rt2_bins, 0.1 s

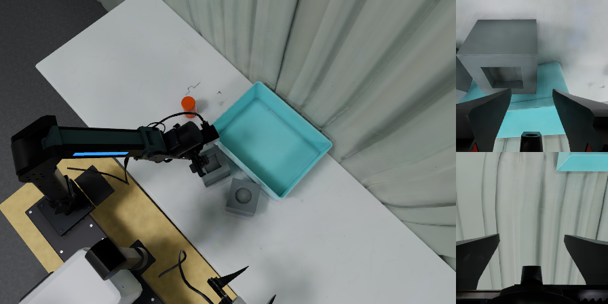R 251 -253 252, 100 2 -8, -2 100 -1, 85. L 388 119 111, 47 -13 -87, 26 97 0, 52. Camera 239 -163 1101, 20 22 -96, 74 -67 0

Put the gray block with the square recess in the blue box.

0 128 128 128 128 128 128 0 128 128 126 128 128 128 102
